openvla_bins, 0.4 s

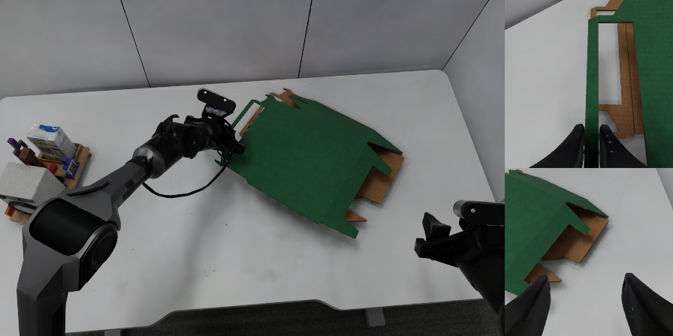R 299 82 609, 1 -40 92, 100 1 -1, 49. L -55 -80 903, 35 -13 93, 85 47 -25, 9. Camera 845, 0 -45 -89

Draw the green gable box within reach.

128 128 128 128 128 128 129 80 124 130 128 140 150 0
